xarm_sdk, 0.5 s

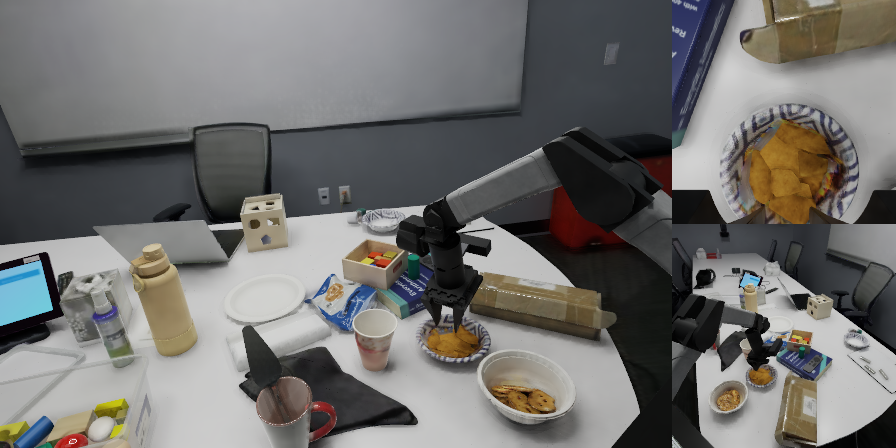R 467 78 78, 8 -28 -96, -96 -28 1, 39. Camera 17 596 620, 77 -48 -41, -56 -82 -10
arm.set_servo_cartesian([467.0, 77.5, 77.6, 179.7, -16.7, -73.6])
arm.set_gripper_position(447)

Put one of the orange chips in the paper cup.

arm.set_servo_cartesian([471.3, 76.4, 53.6, 178.9, -14.3, -74.5])
arm.set_gripper_position(446)
